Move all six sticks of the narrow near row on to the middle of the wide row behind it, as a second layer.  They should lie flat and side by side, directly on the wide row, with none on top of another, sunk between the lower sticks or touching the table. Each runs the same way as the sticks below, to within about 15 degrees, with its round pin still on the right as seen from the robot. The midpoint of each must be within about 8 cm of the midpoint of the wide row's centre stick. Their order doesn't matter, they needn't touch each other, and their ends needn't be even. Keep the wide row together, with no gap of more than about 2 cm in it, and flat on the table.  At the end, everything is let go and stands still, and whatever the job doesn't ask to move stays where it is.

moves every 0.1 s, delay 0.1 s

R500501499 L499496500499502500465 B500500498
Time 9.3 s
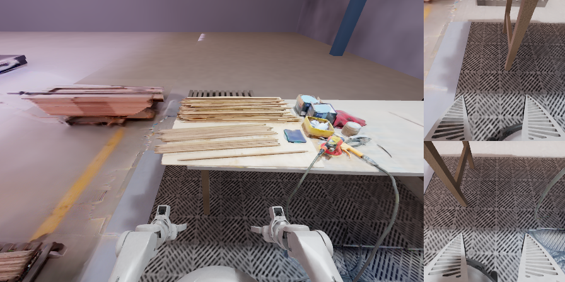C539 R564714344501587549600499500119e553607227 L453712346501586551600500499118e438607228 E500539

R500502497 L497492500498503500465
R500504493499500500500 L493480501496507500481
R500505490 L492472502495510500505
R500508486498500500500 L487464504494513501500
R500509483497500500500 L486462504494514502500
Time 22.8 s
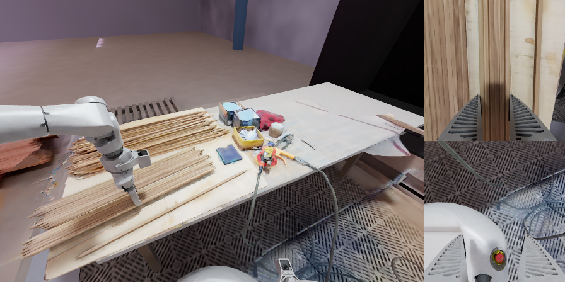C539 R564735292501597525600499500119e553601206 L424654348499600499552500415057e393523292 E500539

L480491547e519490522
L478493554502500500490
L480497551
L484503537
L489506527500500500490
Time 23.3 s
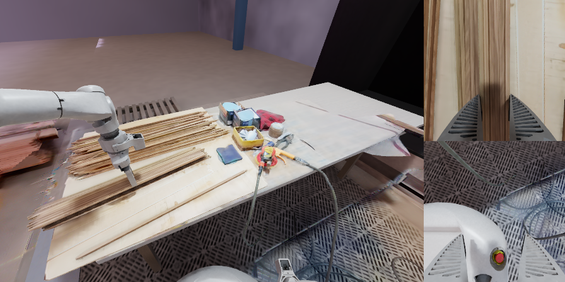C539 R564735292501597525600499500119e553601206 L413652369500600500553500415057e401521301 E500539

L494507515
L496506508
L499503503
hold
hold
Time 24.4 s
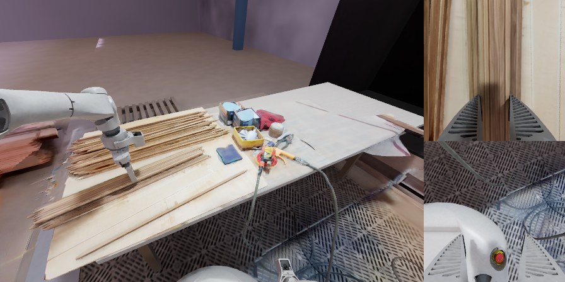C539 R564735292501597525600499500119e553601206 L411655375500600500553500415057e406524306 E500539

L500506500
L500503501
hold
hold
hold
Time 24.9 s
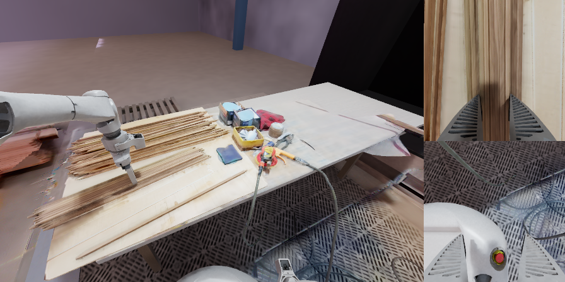C539 R564735292501597525600499500119e553601206 L411657374500600499552500415057e407525306 E500539

L500500501500500500519
L500500501500500500519
L501500500500500500514
hold
hold
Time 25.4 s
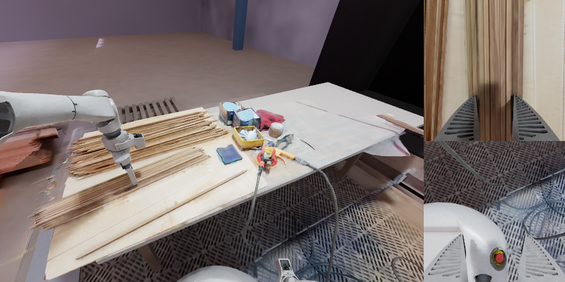C539 R564735292501597525600499500119e553601206 L411657375499600500552500415073e407525306 E500539

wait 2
L500494500
L500488500
L500475498
L500466495
L503462492
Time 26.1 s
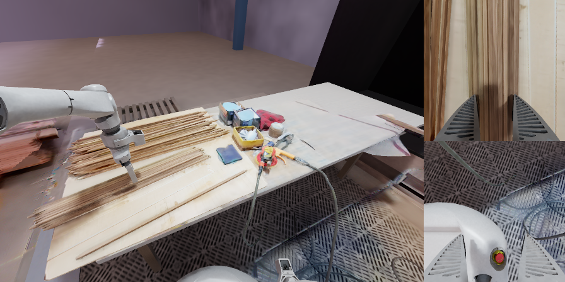C539 R564735292501597525600499500119e553601206 L412651374500600500552500415073e405521305 E500539

L507462487
L508471485
L507479486
L503490491
L500496496
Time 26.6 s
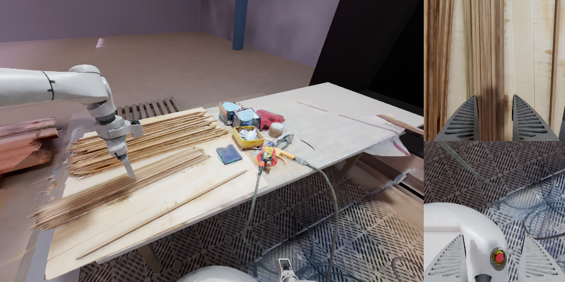C539 R564735292501597525600499500119e553601206 L416637369500600500552500415073e400513299 E500539

L499500498
hold
hold
hold
hold
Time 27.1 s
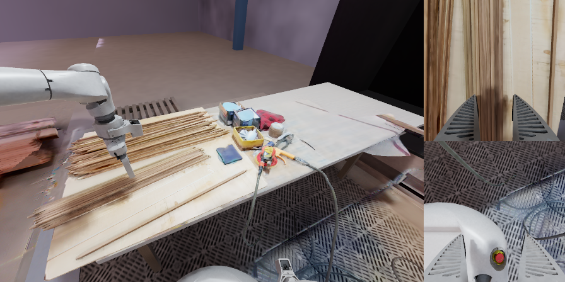C539 R564735292501597525600499500119e553601206 L416637368500600500552500415073e399513298 E500539

hold
hold
hold
hold
hold
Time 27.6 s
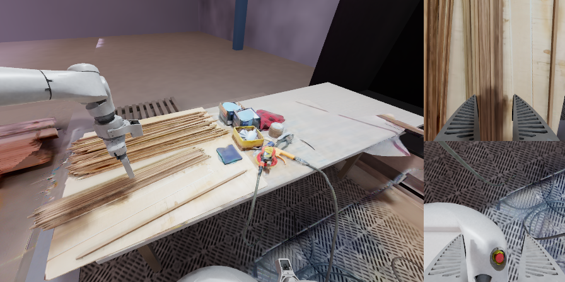C539 R564735292501597525600499500119e553601206 L416637368500600500552500415073e399513298 E500539

hold
hold
hold
hold
hold
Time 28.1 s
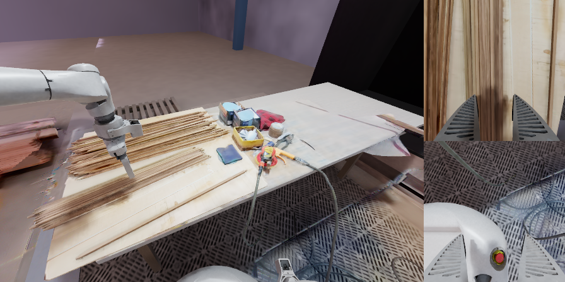C539 R564735292501597525600499500119e553601206 L416637368500600500552500415073e399513298 E500539

done
